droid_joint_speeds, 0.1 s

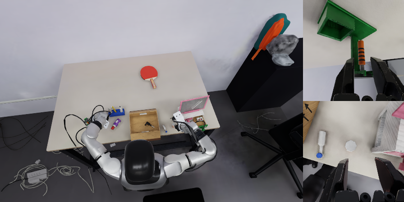R joints -41 -85 39 -13 92 62 -11, 289 -231 78, 50 11 -86, 39 -91 11, 39. L joints -91 57 -126 24 4 18 -59, 344 346 74, 20 62 -76, -95 31 1, 23. Camera -134 -40 1051, 54 -2 -84, -5 -100 -1

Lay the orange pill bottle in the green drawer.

[-0.03, 0.09, 0.01, 0.11, 0.16, 0.04, -0.04, 0.54, 0.00, 0.00, 0.00, 0.00, 0.00, 0.00, 0.00, 0.71]
